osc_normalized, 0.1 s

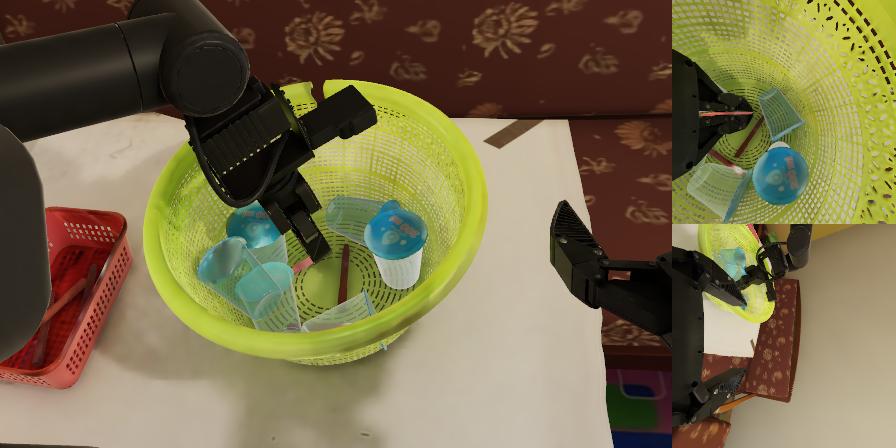R 370 -334 285, 93 25 -28, 26 -96 1, 108. L 498 -39 23, 13 -15 -98, -81 -59 -1, 6. Camera 3 -193 698, 61 16 -77, 10 -99 -12

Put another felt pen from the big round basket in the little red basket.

[0.000, 0.000, 0.000, 0.000, 0.000, 0.000, -1.00, -0.008, -0.005, 0.031, -0.011, -0.010, -0.025, 1.00]
